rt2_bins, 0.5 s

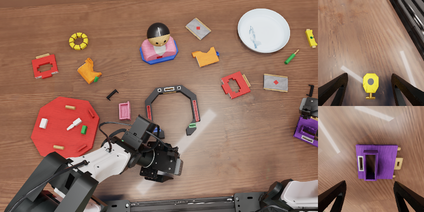R 200 -422 75, 0 -1 -100, 87 -49 1, 68. L 122 23 16, -21 -68 -70, -96 29 0, 63. Camera 30 52 850, 33 0 -94, -6 -100 -2

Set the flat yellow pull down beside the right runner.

0 128 128 128 128 128 128 67 128 128 128 128 129 128 191
